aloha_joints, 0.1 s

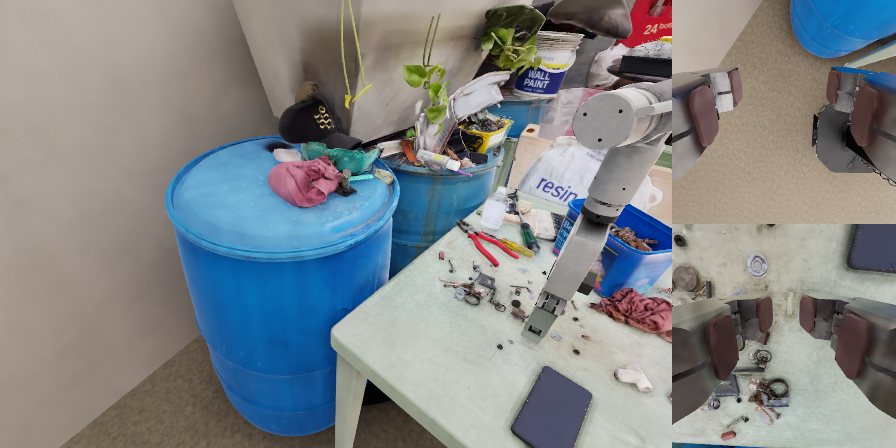R joints 41 70 115 84 142 -58 -24, 485 -413 22, 1 0 -100, -73 68 -1, 40. L joints -80 22 18 -103 55 -124 136, 267 511 272, 30 -2 -96, 0 -100 2, 102. Torso joints 24. Base. Camera 56 -1 578, 83 0 -56, 0 -100 0
[-1.404, 0.380, 0.310, -1.791, 0.951, -2.156, 2.367, 1.00, 0.718, 1.230, 2.016, 1.464, 2.479, -1.016, -0.410, 0.39, 0.024, 0.000, 0.000, 0.000]

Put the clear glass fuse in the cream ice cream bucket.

[-1.404, 0.380, 0.310, -1.791, 0.951, -2.156, 2.367, 1.00, 0.711, 1.234, 2.015, 1.465, 2.479, -1.009, -0.408, 0.41, 0.024, 0.000, 0.000, 0.000]
